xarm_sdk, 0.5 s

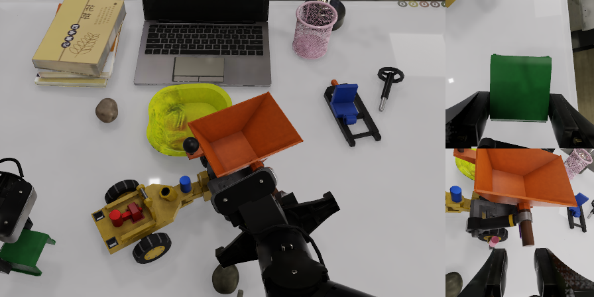R 289 -105 164, 77 1 -63, 31 -88 37, 25. L 280 283 67, -6 -23 -97, -97 22 1, 54. Camera 6 -37 726, 56 -1 -83, -1 -100 0
right.set_servo_cartesian([288.9, -105.4, 163.5, 150.1, -43.0, 41.0])
right.set_gripper_position(235)
left.set_servo_cartesian([279.7, 283.2, 67.2, 179.5, -13.8, -102.8])
left.set_gripper_position(509)

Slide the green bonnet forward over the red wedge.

right.set_servo_cartesian([255.2, -57.7, 146.3, 164.9, -36.7, 40.5])
right.set_gripper_position(849)
left.set_servo_cartesian([289.2, 245.4, 99.1, 180.1, -11.6, -85.3])
left.set_gripper_position(122)
